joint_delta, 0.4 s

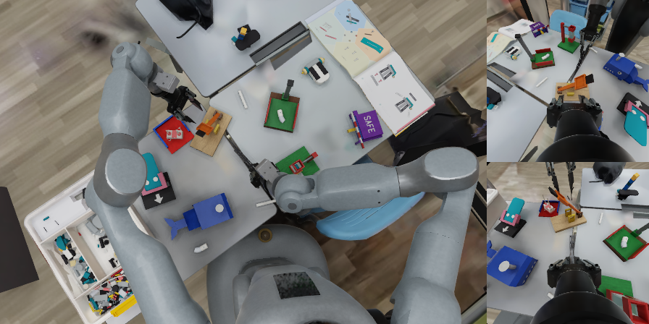R joints 15 59 -81 113 109 -19 51, 400 40 46, 39 29 -87, 61 -80 0, 15. L joints 149 69 -75 -31 -62 -36 81, 578 205 110, -26 -42 -87, -85 52 0, 48. Camera 257 85 1165, 14 -2 -99, -10 -100 0

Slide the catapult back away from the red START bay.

R500500500500500500500485 L517507500517501492493501
